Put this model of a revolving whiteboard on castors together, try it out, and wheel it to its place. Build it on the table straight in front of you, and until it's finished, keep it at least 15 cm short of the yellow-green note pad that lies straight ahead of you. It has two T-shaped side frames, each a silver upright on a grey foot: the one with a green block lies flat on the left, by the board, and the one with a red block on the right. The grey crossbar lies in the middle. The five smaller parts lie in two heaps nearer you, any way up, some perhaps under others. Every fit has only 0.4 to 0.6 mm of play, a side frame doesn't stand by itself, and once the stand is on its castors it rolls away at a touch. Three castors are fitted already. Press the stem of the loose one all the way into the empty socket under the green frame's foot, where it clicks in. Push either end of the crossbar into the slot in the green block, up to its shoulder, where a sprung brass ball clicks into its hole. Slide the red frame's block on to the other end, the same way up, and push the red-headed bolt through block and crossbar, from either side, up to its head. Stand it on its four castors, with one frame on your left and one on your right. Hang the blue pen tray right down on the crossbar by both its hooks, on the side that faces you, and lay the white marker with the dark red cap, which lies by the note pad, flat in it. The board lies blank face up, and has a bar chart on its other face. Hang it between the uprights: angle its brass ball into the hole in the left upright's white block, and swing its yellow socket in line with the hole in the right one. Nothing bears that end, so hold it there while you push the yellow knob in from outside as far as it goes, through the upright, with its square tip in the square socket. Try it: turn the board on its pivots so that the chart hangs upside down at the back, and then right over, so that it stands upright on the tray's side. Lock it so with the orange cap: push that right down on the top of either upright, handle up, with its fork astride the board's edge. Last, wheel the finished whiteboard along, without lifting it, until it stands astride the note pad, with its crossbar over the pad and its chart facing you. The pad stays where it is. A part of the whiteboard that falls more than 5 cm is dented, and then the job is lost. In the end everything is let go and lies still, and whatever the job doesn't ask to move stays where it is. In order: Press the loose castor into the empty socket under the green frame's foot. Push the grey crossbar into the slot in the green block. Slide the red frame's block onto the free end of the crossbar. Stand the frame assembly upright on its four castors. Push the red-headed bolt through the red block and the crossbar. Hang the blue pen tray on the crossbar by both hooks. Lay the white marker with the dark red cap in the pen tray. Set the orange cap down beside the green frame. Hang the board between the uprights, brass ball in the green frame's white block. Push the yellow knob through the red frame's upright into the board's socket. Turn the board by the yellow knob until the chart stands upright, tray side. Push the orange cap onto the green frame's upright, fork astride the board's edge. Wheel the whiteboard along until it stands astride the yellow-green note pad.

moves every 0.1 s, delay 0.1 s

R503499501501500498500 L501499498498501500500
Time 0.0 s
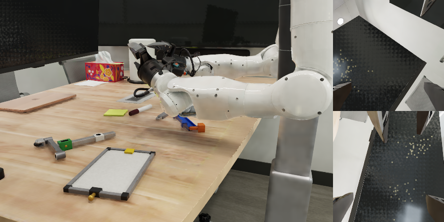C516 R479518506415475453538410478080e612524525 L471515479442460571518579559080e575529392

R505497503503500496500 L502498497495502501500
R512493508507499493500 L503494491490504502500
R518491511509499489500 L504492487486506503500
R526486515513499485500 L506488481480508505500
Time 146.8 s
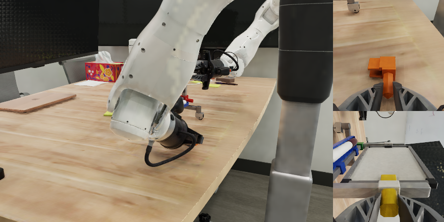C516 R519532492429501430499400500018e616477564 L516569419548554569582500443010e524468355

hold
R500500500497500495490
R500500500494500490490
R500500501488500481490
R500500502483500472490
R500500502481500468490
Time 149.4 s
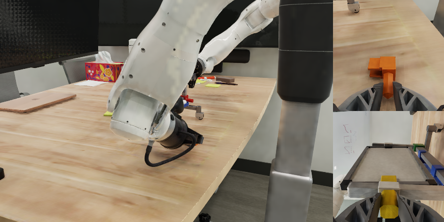C516 R519532492468500405500600500018e598481560 L516569419548554569582500443010e524468355

hold
hold
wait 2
L500496500
L500492500
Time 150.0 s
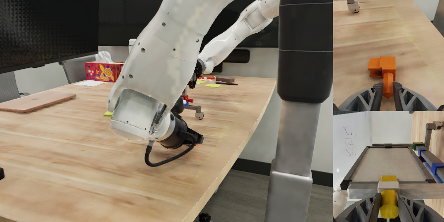C516 R519532492468499405501600499018e598481560 L517569419548554569582500443010e525467354

L499482501
L499474501
L494463504500502503490
L489456507500503506490
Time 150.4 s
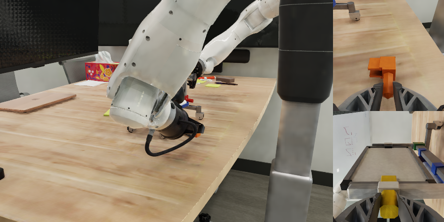C516 R519532492468499405501600499018e598481560 L517560418549555568582499442010e530464349

L481446513500505509490
L478441514500507511490
L475437516500508513490
L476438514499508512490
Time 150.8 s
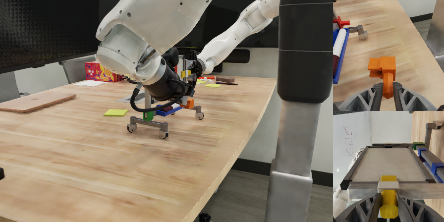C516 R519532492468499405501600499018e598481560 L509538422547563562575507435010e536459344

L476438515500508512490
L476439515499508513490
L476445515498510515490
L476451516498512517490e485491511
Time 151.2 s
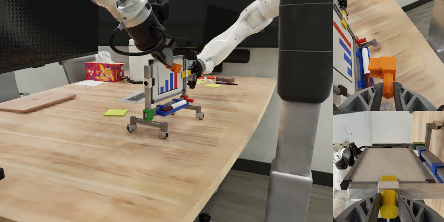C516 R519532492468499405501600499018e598481560 L500514428543572554564518425010e535456345

L475462515496514521490e483490513
L476471517496516524490
L479479516495518525490
L481484516495519525490
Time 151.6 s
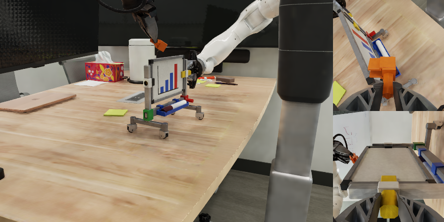C516 R519532492468499405501600499018e598481560 L490501434526588540537530412010e529451350

L484492515495518525490
L486497514496518525490
L490501513495519525490
L492502512495519525490
